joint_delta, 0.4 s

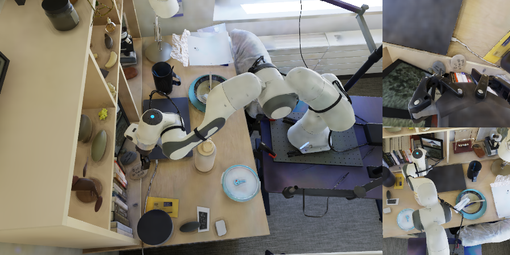R joints 9 51 7 -72 -3 140 -9, 799 212 105, 26 14 -96, -38 93 3, 88. Camera 550 603 1231, 2 -45 -89, -100 -6 1

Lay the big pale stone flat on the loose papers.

R545598476637482445540499
